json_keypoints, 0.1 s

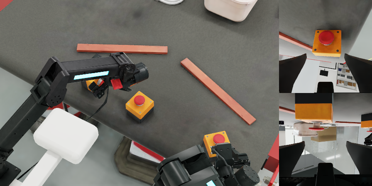R 408 -332 103, 77 56 -30, -60 80 -3, 84. L 474 154 84, 27 68 -68, -96 21 -17, 83. Camera -297 -466 1350, 50 30 -81, 52 -86 0
{"right": {"points": [315.6, -399.7, 139.0, 438.9, -373.3, 104.8, 376.7, -290.5, 101.2]}, "left": {"points": [441.8, 72.7, 166.4, 424.2, 164.9, 75.6, 523.6, 143.4, 93.2]}}

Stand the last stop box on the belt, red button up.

{"right": {"points": [315.7, -399.8, 139.0, 439.0, -373.3, 104.7, 376.7, -290.5, 101.2]}, "left": {"points": [448.1, 87.1, 152.7, 428.8, 179.0, 61.8, 529.1, 158.6, 79.1]}}
